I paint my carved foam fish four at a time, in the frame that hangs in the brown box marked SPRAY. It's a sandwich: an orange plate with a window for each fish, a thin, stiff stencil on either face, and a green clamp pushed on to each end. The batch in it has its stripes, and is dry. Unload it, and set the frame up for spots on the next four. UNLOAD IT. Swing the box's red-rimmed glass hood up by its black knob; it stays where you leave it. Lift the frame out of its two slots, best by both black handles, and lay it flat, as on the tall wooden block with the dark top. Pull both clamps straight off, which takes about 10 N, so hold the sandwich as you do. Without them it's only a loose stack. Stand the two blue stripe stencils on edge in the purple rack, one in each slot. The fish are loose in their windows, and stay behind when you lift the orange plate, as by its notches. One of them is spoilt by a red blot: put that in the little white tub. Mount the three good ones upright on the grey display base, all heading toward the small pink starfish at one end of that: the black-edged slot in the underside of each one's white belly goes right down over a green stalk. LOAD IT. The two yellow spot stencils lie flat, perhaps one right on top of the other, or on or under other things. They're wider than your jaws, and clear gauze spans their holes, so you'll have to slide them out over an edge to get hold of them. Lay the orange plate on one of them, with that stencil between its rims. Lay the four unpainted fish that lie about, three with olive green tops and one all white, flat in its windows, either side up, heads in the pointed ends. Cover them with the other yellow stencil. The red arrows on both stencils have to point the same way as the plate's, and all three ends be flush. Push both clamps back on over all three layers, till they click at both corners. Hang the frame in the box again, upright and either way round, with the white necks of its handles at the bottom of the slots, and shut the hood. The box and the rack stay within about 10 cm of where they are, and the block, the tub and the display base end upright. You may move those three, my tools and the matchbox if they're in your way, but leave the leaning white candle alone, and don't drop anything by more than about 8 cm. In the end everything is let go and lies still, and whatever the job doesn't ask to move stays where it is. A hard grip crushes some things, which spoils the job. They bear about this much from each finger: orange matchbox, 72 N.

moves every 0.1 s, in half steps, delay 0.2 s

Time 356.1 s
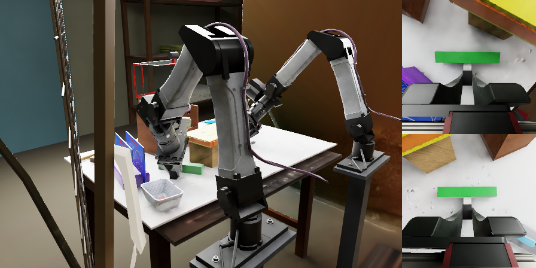C518 R537608545427562470461500592022 L481609476520576561595499470022

R500494500 L497492501501498503490
R499484502502500504490 L495482504504498505490
R496472502506500506490 L492470505507498507490
R494460506509500508490 L490458508511498509490
R493456488508488505490 L493458507507512512490
R492452471509474504490 L498464506500526512490
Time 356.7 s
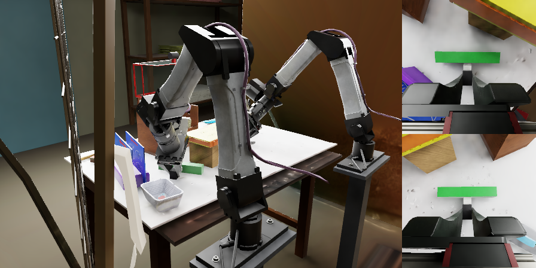C518 R537608545427561469461499592022 L481608476520576562595500470022

R490434460510454507490 L495438497493544515490
R482416450512438510490 L490412489489556517490
R474394467511438519490 L493408503506558509490
R471388486509442523490 L496418517520556499490
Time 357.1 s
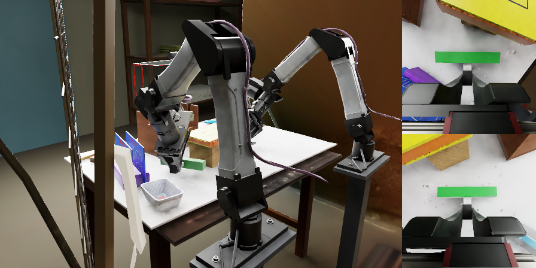C518 R541604538437565458450507586022 L483601472527581551590497458022

R464424489508460522490 L510452528522540492490
R456458483509474523490 L521476542522528492490
R468484479506486513490 L523490531514516493490
R479490484503492507490 L519494519509508494490
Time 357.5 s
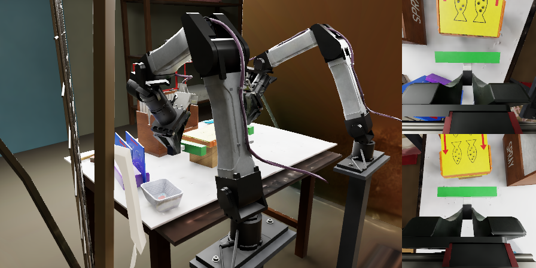C518 R538589534447563443429502570022 L482589474539579546577499436022

R485492497501496506490 L516494513506506494490
R487490501501498506490 L513496509505504496490
R487492501501498506490 L513496509505504496490
R488490500 L513496509503502495490
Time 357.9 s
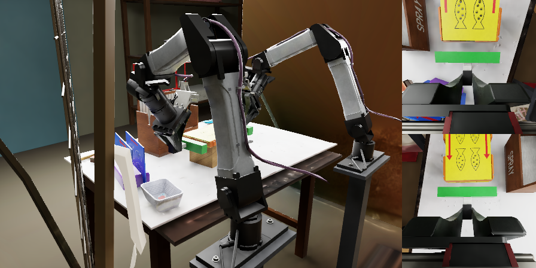C518 R537588532448563442427502568022 L483589476541578547575500434022

R490492501 L510496507
R494494498 L507498504
R497498498
hold
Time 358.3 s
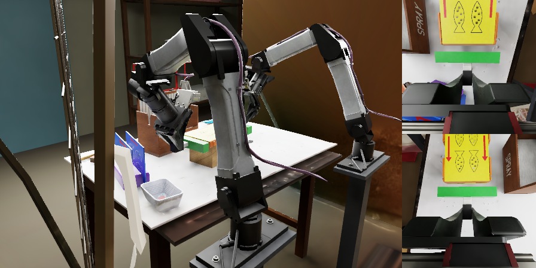C518 R536588533447562442426500568022 L484588477543577547574500433022

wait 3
R498500499 L502500501
R496500495 L503500502
R493502493 L507500504
R492502490 L510500507501498498490
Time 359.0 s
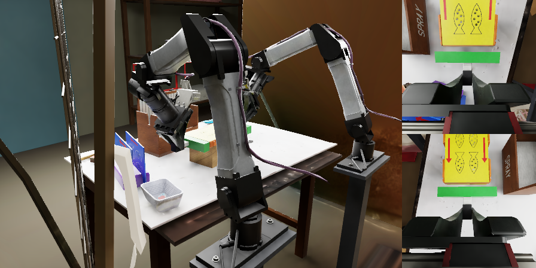C518 R535587532447561442426499567022 L485588477543576548574500433022

R497502491498500496490 L508502505
R499504490496502495490 L509504501
R502504494496502495490 L507504497
R502502497496502495490 L506504494
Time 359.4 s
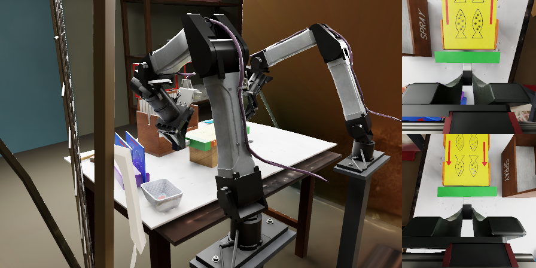C518 R533587531447561442425497566022 L486588479543576549574501433022

L506504494
L506504494
R504500498 L504504493
R504498498 L504504493
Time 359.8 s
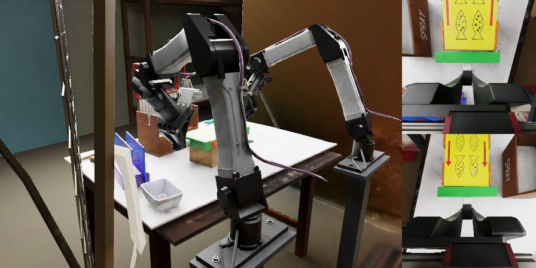C518 R533588531447561441425498566022 L486588479543576549575500433022

L504504493
L503504495
hold
hold
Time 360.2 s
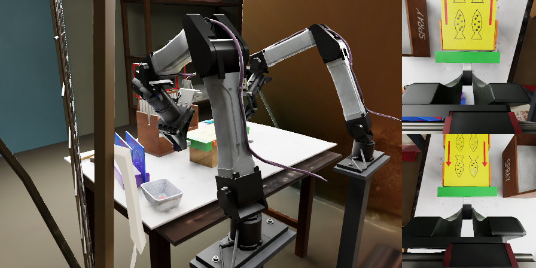C518 R533587531447561441425499566022 L487589479544576548575499433022

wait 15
R498500499 L501498503
R498500496 L502498504
R496500495 L506498506497500501490
R495500490 L506498509
R495500490 L505498510
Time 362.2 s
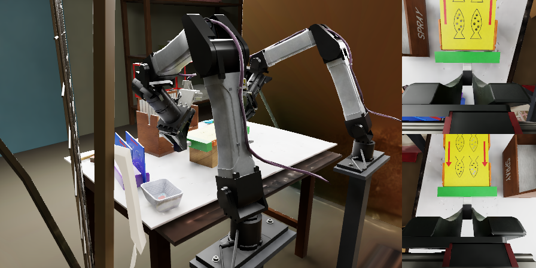C518 R533587531447561441425500566022 L487589479544576548575499433022

R494500491 L501498510
R495500492 L501496510
R495498490 L502496511502500501490
R493496486498500503490 L506494513503502499490
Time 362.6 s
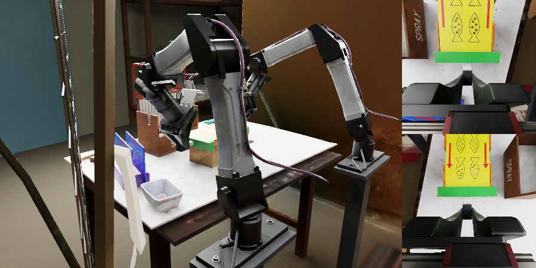C518 R533588530448562441425500566022 L489589479544576547575498433022

R492494483 L509492515
R494494480495498504490 L511492516504502498490
R495494478495496504490 L512490518505502496490
R496492481495496504490 L514490516505504496490
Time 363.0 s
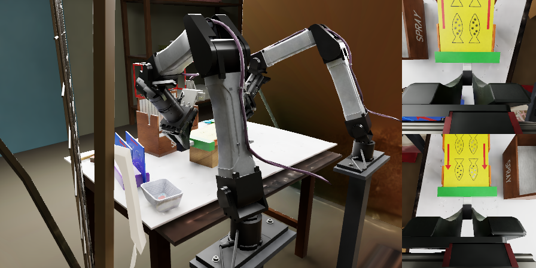C518 R531588529448562441425500567022 L489589480544576548575499434022

R496492481495498504490 L514490516505504496490
R495492482495498504490 L512490515505504496490
R498494482495498504490 L513490513505504496490
R496494483495498504490 L513490513505504496490
R498492482495498504490 L513490513505504496490
R496494483495498504490 L513490513505504496490
R497492486 L513492513505504496490
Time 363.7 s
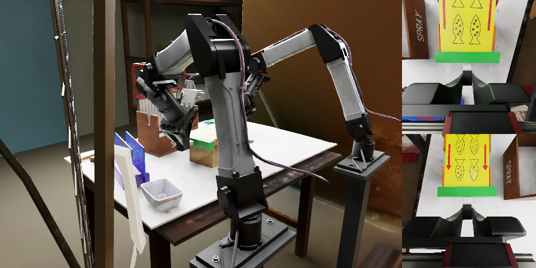C518 R531588528448562441425500566022 L489589480543576548575499434022

R501492491 L511492512505504496490
R503492492 L511492512505504496490
R503492492 L511492512505504496490
R500492493 L510492511505506496490
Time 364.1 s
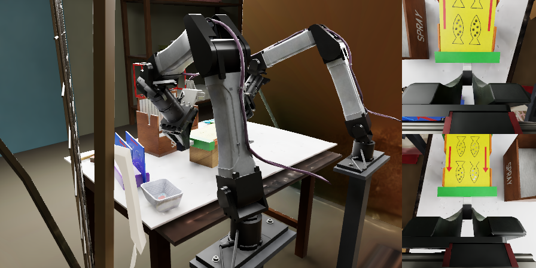C518 R531588528447561440425500566022 L489589480543576548576498435022

R499492494 L510492511505506496490
R499492494 L510492511505506496490
R499492494 L510492511505504496490
R499492494 L509496508505504496490
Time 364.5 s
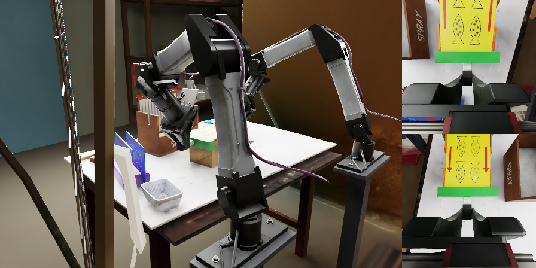C518 R531588527447561440425500566022 L489588481543576548575499434022

R498492503 L507500504503504495490
R498492503 L507500504503504495490
R496492502 L507500504
R496492502 L503500502
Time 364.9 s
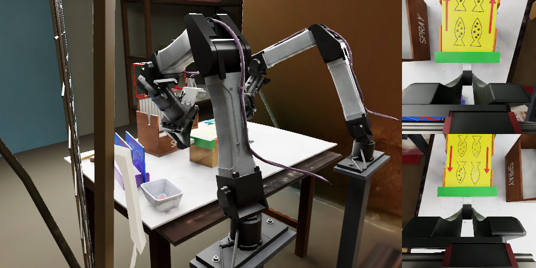C518 R531588526448561440425501566022 L489588481544576548575499434022

R496492502
R496492502
R498494503
R498494503
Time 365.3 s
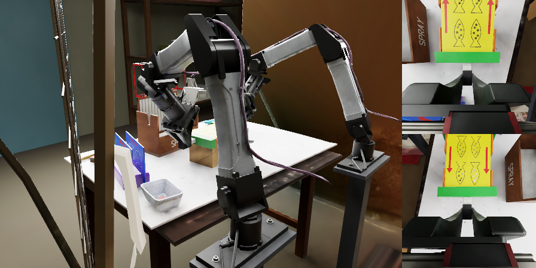C518 R531588526448560440425501566022 L490588482545575548574499433022

R498496503
R498496503
L496502500
L494502498
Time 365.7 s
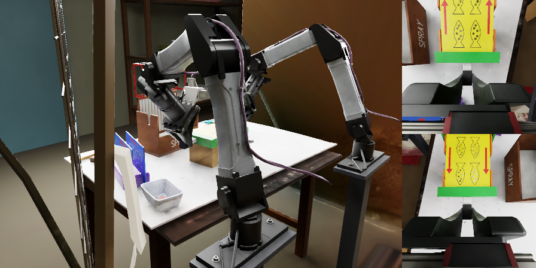C518 R531587526448560439425501566022 L491587482547574549573498432022

L489502498497496505490
L489502498497496505490
R501502503 L482502498497494508490
R501506503504500498490 L476500496497492508490
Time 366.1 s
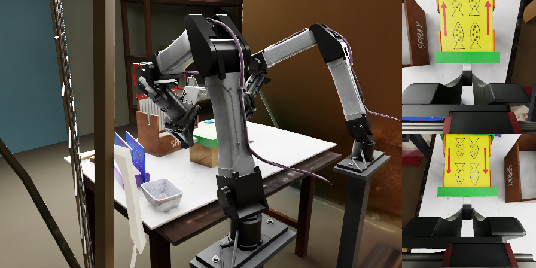C518 R531587526447559439425501566022 L492587482548573549573498431022

R501508503 L468498498497490512490
R503510502503500495490 L460498500497488515490
R503510502 L456498498498488518490
R503512502 L453498498498486518490
R504512500 L456498495496486517490
R506514499 L458498495496488517490
R503510495499500497490 L460498496495488516490
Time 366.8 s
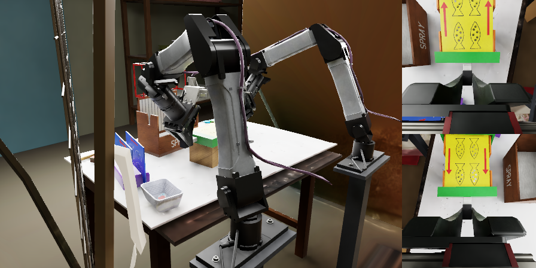C518 R531587527447560440425500566022 L491587483547573549573499431022

R502508489497498498490 L460498496495488516490
R501504484 L468496498497490515490
R500502478494496498490 L476494501498492511490
R500502478496496500490 L483494504500494507490
R499502480496496500490 L487490506503496507490
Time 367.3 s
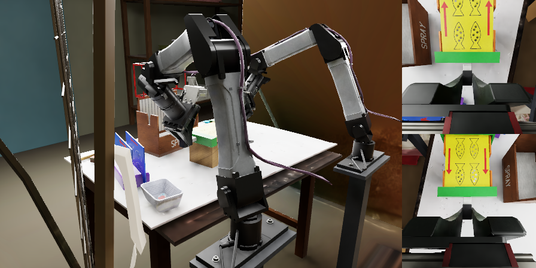C518 R530587527447559440425500566022 L491587483546574549573500432022

R500504481496494500490 L485492505503496507490
R500504481497494501490 L485492505503498509490
R497500479494494501490 L485492505503498509490
R497498475493494503490 L485492505503498509490
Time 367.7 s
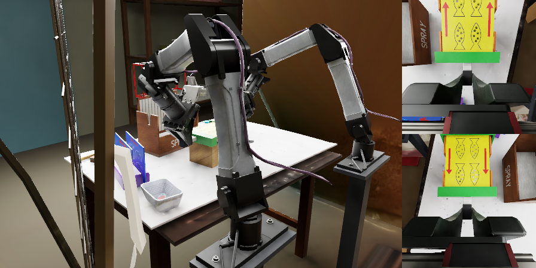C518 R530586527447559440425500567022 L491587483546574550574499433022

R493494467489494502490 L491492506503498507490
R489488457486492503490 L496490507502498504490
R489484447481492504490 L510488511504500498490
R484478440478490505490 L521484516505500492490
R484476437476490504490 L533480519506500487490
R483474434475490505490 L544476524507502481490
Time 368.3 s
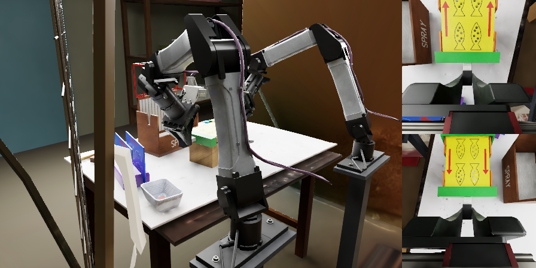C518 R530586526446559440425500567022 L490587483545574550574500433022

R485474435475490505490 L549474524509502479490
R485474435475490505490 L554472528509502475490
R483474434476488508490 L552472526511504476490
R482472431476486511490 L552472526511504476490
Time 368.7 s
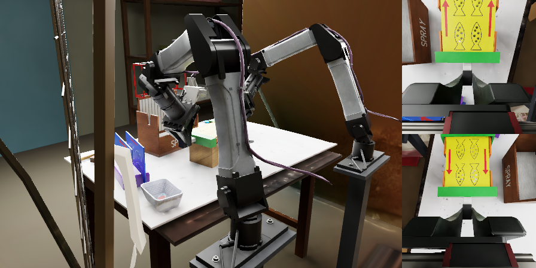C518 R530587526447560440426501567022 L490587483544575549575499433022

R478470427477480516490 L554470528512506477490
R477468421478476519490 L555470529515508476490
R475466417480472523490 L561468530519514479490
R473462413482468529490 L566466533523520479490
R471462412480470527490 L566466533523520479490
R472462411480468527490 L570464536525526480490
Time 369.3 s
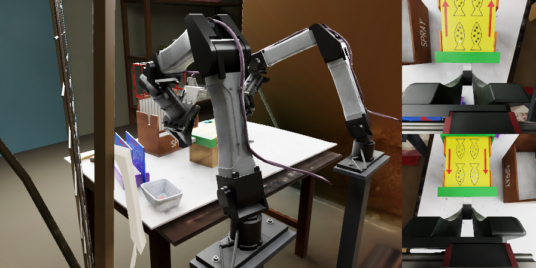C518 R530587527447560440425499566022 L490587483544575549575500434022

R471460408480468527490 L576462537529532481490
R471460408480468527490 L578462538529532481490
R471460408480468527490 L579462539529534481490
R473460409478468526490 L582460539532536480490
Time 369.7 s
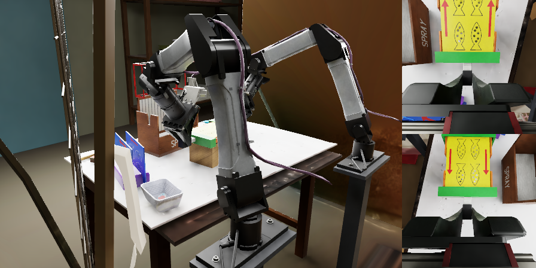C518 R529587527446560440425498566022 L490587483544575549574501433022

R473460409478470526490 L581460540532534480490
R473460409478470526490 L582460539530534479490
R473462409478470526490 L582460539530534479490
R473462409478470526490 L582460539530534479490
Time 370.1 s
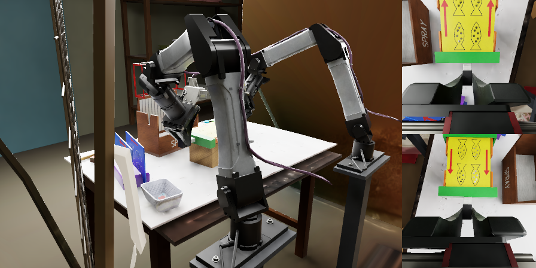C518 R529587526447560440424497565022 L490587483543576549574502432022

R473462409478470526490 L582460539530534479490
R473462409478470526490 L582460539529534478490
R473462409478470526490 L582460539529532478490
R473462409478470526490 L582460539529532478490
R473462409478470526490 L584460540529532478490
R473462409478470526490 L582460539529532478490
R476466420480474523490 L574464533527530480490
R479468429481476521490 L564466530524526482490
R484476444485482516490 L550474523519520486490
R487482458490486512490 L539480518515516491490
R489484462490488512490 L537480517514514490490
R491488470492490509490 L527486513510512492490
R494490477494492506490 L521488509508508495490
R495492482497494505490 L516492508507506497490
R496496488497496505490 L511494505504504498490
R498498492498498503490 L508496503
R499500497499498502490 L502498501501502498490
R502502504500500500490 L498502499499500502490
R503504507501502498490 L495502497
R501502506 L495502497
R501502506 L495502497
R501502506 L495502497
R503502507 L495502497
R503502507 L497502498
R501502506 L497502498
R501502506 L497502498
R502502504 L497502498
R502502504
R502502504
R502502504
R502502504
R502502504
R502502504
R502502504
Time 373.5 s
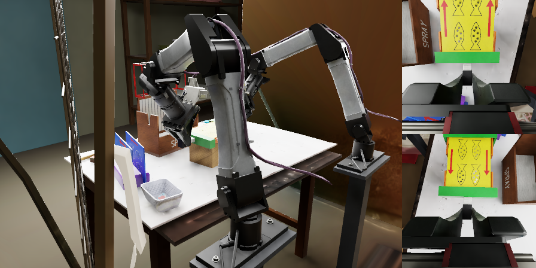C518 R529586526447560440424497565022 L489587483543576549573503432022

R502502504
R502502504
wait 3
R497492493500498500490 L507490504
R494482487499498502490 L513478509503502499490
R490468489498498503490 L512468508504502498490
R491458487 L515460510505504496490
R489452484497496505490 L517454511506504494490
R489450481496496507490 L520452513508504495490
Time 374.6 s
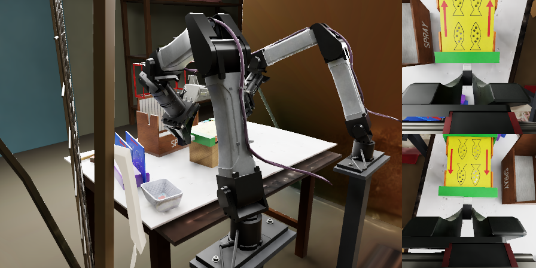C518 R530584526447560440424498565022 L489584483543576548573502431022

R484450485501494513490 L516452515513504501490
R480448490507494519490 L511450516519504507490
R477434492516494527490 L506434520527504517490
R470422495522494536490 L501416524533502526490
